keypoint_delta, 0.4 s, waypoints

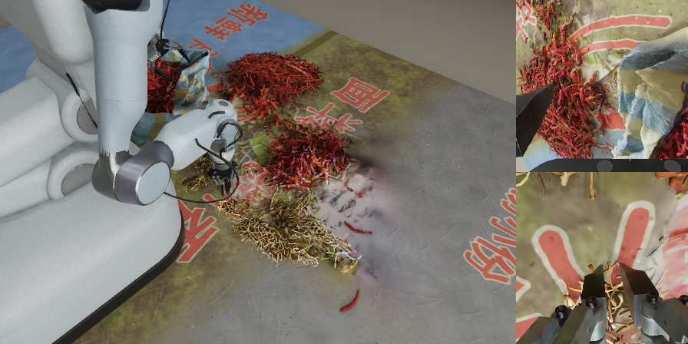R -105 974 855, 0 100 0, 84 0 54, 15. L -277 788 1256, 58 81 -1, -81 58 -13, 101. Camera 990, 0 72 70, 100 0 0

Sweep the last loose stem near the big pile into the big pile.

R504501483505500502497500497 L500500500496503499503497501
